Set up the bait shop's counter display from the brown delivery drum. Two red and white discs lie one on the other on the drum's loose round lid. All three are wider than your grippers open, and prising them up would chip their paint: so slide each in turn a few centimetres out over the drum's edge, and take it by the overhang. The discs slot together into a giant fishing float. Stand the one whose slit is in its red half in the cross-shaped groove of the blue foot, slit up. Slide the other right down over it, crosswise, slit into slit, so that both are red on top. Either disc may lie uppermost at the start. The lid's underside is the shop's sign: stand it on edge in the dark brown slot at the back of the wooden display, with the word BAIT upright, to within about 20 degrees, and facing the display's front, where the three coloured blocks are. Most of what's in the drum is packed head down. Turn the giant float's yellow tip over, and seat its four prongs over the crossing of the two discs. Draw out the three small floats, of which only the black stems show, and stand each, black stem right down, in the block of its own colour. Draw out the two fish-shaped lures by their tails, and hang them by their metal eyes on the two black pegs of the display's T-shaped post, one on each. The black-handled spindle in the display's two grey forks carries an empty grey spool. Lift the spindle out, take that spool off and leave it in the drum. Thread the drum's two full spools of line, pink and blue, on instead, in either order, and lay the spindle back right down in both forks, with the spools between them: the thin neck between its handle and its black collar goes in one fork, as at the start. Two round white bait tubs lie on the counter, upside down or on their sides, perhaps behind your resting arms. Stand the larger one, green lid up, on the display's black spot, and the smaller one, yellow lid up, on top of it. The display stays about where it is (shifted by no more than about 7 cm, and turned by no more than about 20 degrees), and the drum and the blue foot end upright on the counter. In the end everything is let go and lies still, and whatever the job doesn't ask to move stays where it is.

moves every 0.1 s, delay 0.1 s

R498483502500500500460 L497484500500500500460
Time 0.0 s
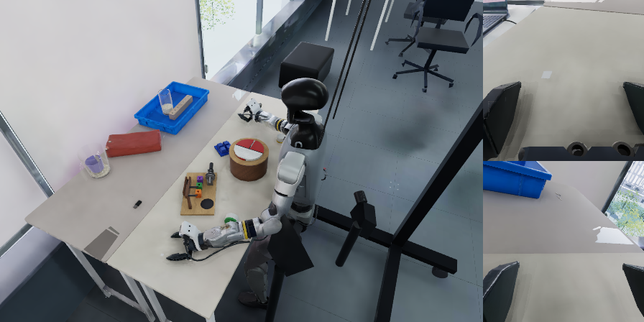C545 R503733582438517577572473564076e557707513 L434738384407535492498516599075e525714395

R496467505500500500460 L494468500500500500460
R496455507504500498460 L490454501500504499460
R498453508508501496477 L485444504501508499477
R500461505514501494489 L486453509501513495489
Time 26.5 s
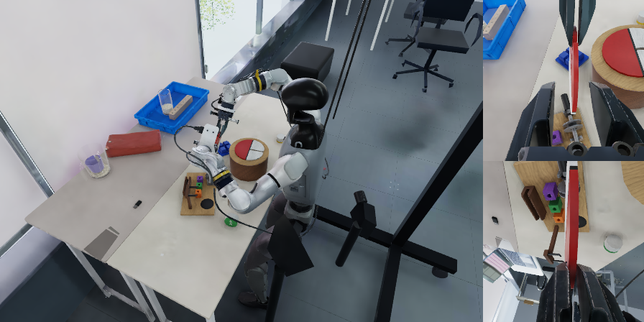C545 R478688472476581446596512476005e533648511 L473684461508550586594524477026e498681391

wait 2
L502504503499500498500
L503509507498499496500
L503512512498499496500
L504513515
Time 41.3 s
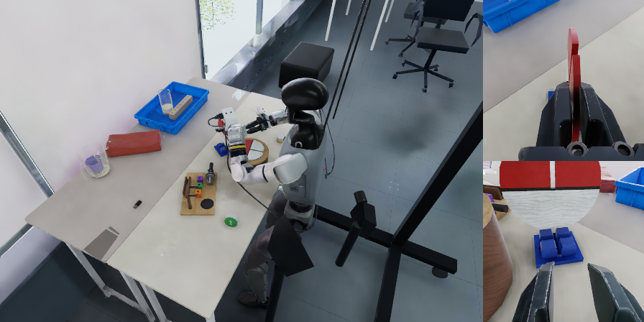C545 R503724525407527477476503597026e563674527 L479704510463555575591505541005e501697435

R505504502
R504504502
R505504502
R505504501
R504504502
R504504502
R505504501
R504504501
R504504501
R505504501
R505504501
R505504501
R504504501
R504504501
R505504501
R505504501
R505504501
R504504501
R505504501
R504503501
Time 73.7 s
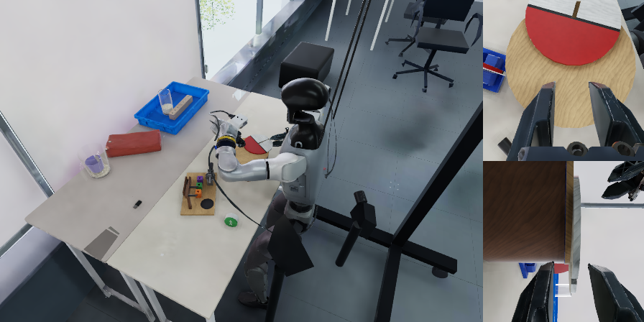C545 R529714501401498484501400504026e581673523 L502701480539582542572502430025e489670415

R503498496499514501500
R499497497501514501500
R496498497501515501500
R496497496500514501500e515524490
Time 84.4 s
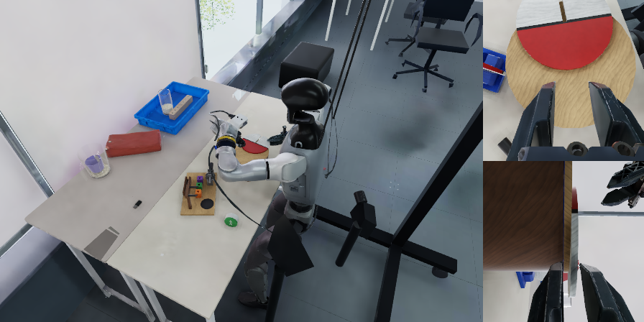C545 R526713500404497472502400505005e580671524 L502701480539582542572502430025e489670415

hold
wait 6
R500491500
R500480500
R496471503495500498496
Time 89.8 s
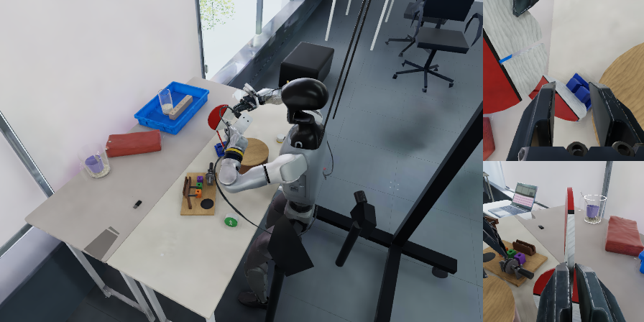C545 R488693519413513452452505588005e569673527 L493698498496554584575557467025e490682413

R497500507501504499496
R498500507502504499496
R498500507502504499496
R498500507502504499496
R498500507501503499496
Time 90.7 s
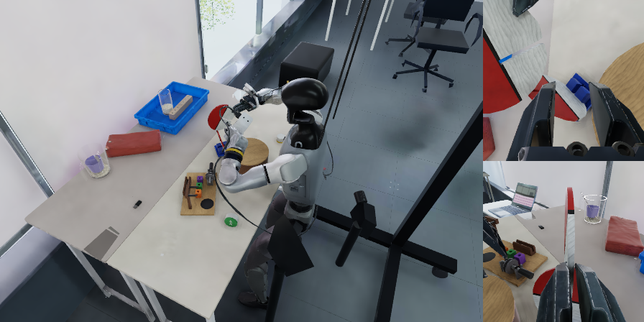C545 R489693519413513452452505587005e569673527 L493698498496554584575557467025e490682413

R504495510501504499496
R503494510501503499496
R504493510501503500496
R503492510501504500496
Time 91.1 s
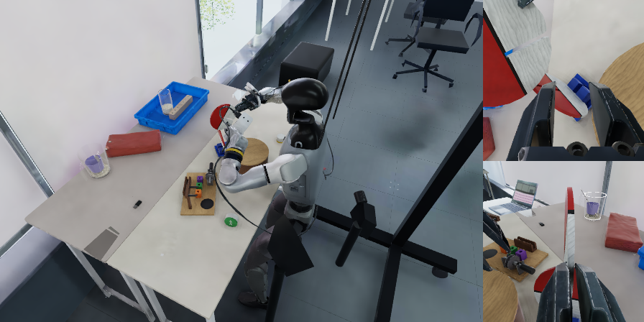C545 R491693520414515452452506588005e570671526 L493698498496554584575557467025e490682413

R504490511501504501496
R503486510501503502496
R502480508500502504496
R500473507501502505496
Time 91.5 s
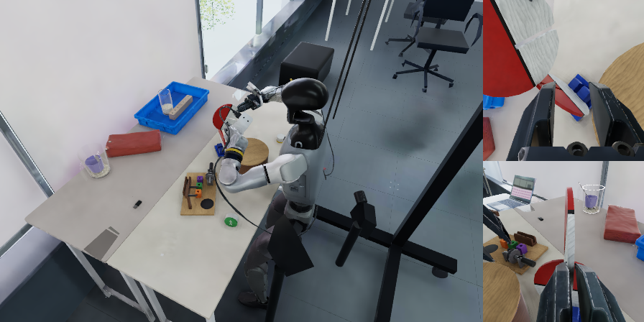C545 R493694522414518453454508588005e572669526 L493698498496554584575557467025e490682413

R500471507501503505496
R499476505501502504496
R497481504501502504496
R496486504501502504496
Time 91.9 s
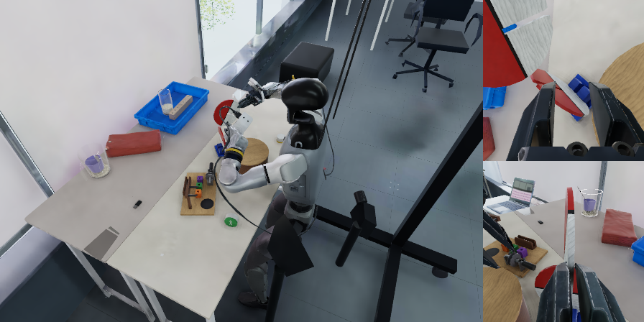C545 R494690523413518454454508589005e573666525 L493698498496554584575557467025e490682413

R496485504501502505496
R496484504502502505496
R496485504502502505496
R496485504502502505496
R496485504502502505496
R496485504502502505496
R496485504502502505496
R496485504502502505496
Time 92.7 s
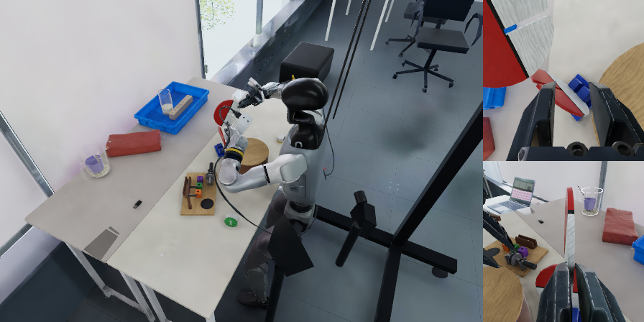C545 R494689523413518454454507589005e573666525 L493698498496554584575557467025e490682413

R497488503501501504496
R498492502501501503496
R499496502
R499497501
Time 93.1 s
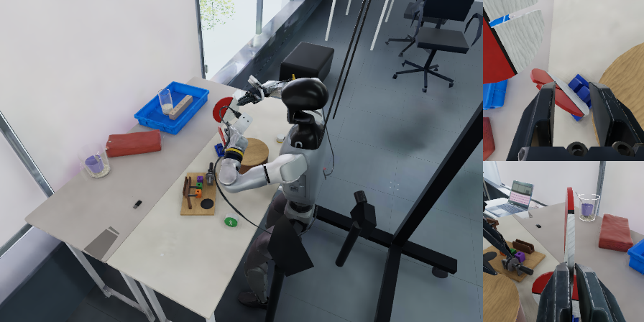C545 R493687524412516455455505589005e573666525 L493698498496554584575557467025e490682413

R499498501
R499498501
hold
hold
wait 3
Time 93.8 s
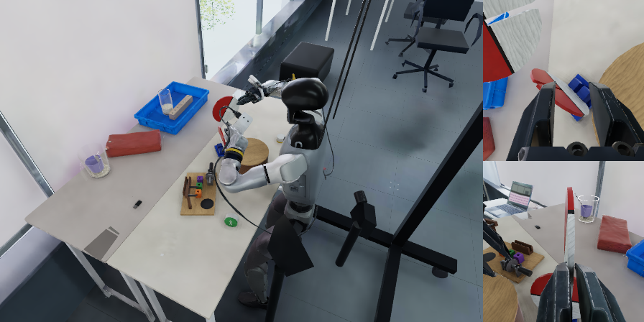C545 R493686524412515455455505589005e572666525 L493698498496554584575557467025e490681411

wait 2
R497502491506497502496 L503493488501503500500
R494503482513494504496 L506485476502506499500
R492504475518491506496 L507477468503509499500
R492504473520490506496 L509474469503510499500
R492505474520491506496 L503473470502510500500
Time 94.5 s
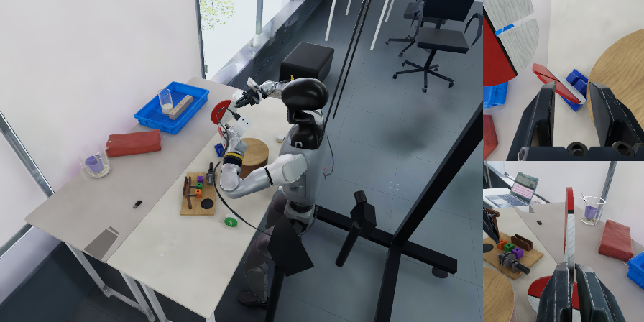C545 R490687517415519450448484584005e571668526 L493691487502553585573558462025e492678402

R492505474520491506496 L499473470501509501500
R492505473520490506496 L490474472499507503500
R492505473520490506496 L482475474498505503500
R493506476519491505496 L476480480498502504500
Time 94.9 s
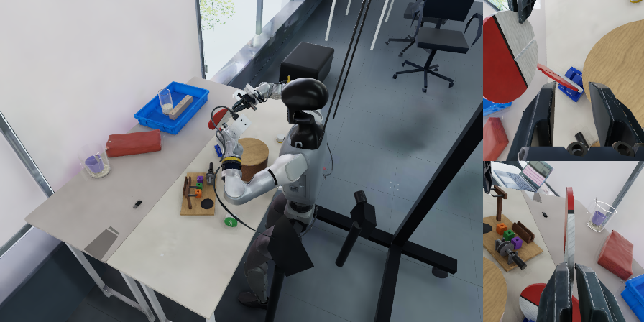C545 R486687510419523446442464573005e568670527 L491684478508555583568559455025e494675396

R494506480516493504496 L473484485498500505500
R495506483513494503496 L475489489498499505500
R497505489508496501496 L483493493499499503500
R498505490507497501496 L485496495499498502500
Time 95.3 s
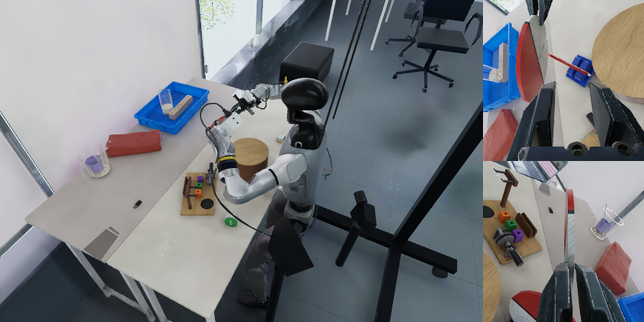C545 R484687505422529445439450561005e565671527 L484680474506557582564561454025e495672395

R498504491506497501496 L485498497499498503500
R498504490506496502496 L484498497499498503500
R499503492505497501496 L487499498
R499503493505498501496 L489498498499498502500
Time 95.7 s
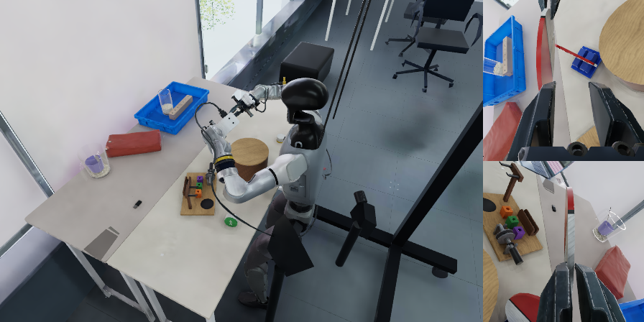C545 R483688503423530444438445556005e564672527 L480680473503558582563562454025e495672395

R499502492504498501496 L489498498
R499503493504497501496 L489498498
R499503492504497501496 L489498498499499501500
R499502494503498500496 L493498499
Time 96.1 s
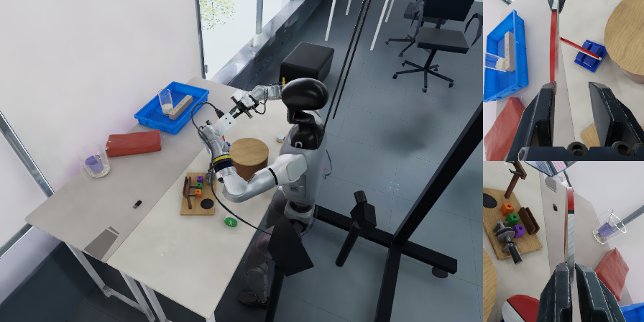C545 R482688501423531444438442552005e563672527 L477680473501559581563562454025e494672396

R500502496 L496498499
R501502497 L498499499
R501502498 L499498499
R501502498 L499498500
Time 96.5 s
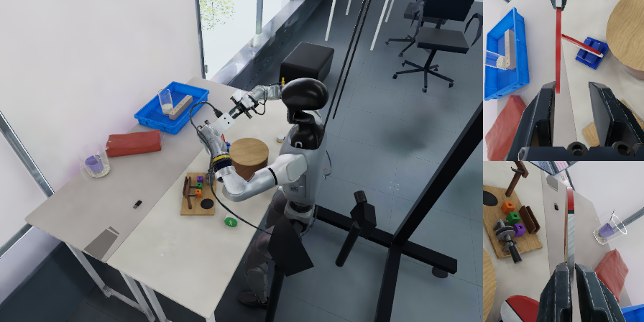C545 R482688500424533444437441551005e563672527 L476680473501559581563563454025e494672396

R501502498 L499498500
R501502497 L499498499
R501502497 L499498499
R501502498 L499498499
R501502498 L498498499
R501502498 L498498499
R501502498 L499498500
R501502498 L499498500
R501501498
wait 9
L497501503501501499500
L494502507501501497500
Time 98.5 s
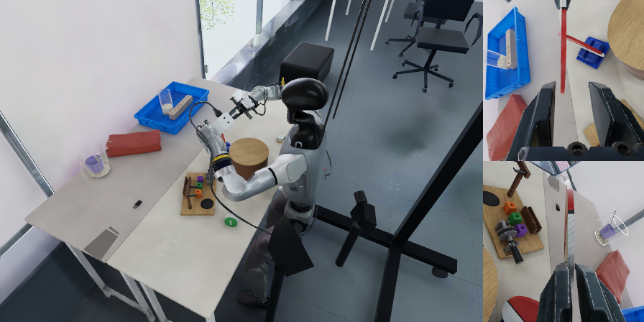C545 R482688500424533444437441551005e563672527 L475680473502559581563562454025e493672398

L494504511
L496507513
L499510513
L499510514
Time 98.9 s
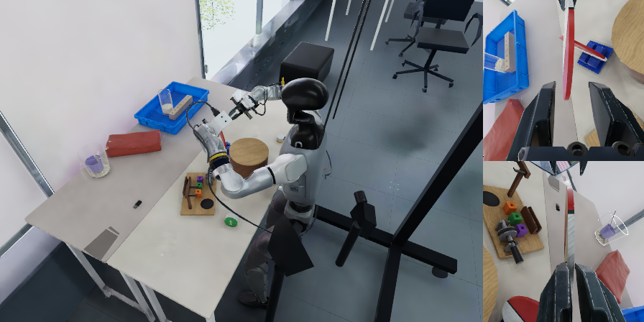C545 R482688500424533444437441551005e563672527 L475682478503558581564561454025e492673401

L499509513
L499508512
L500506509
L500504506
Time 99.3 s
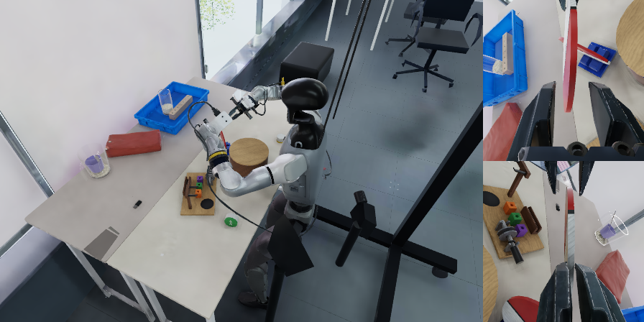C545 R482688500424533444437441551005e563672527 L475685481503558581564561454025e491674403

L500503505
L500503506
L500504508
L500504508
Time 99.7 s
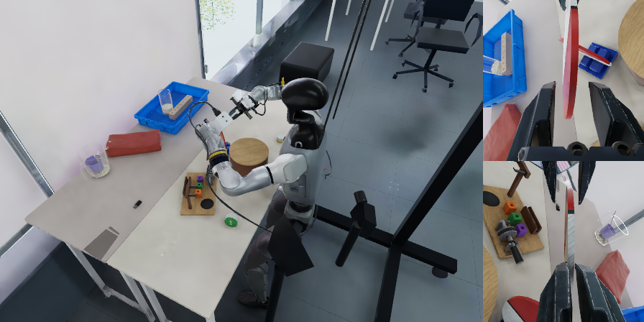C545 R482688500424533444437441551005e563672527 L475686483503558581564561454025e491675404

L500503505
L500501502
hold
hold
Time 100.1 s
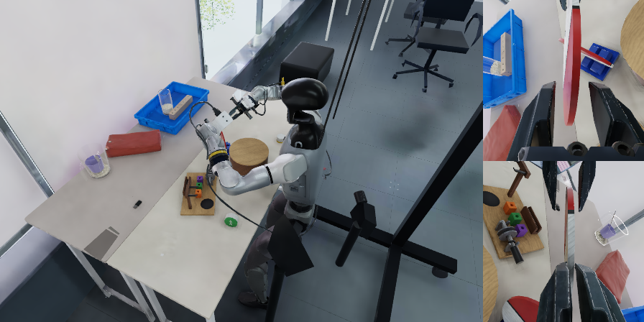C545 R482688500424533444437441551005e563672527 L475687484503558581564561454025e491675405

hold
L499500501500501500474
L499500501500501500474
L500499501500501500488
L501500500500500500495
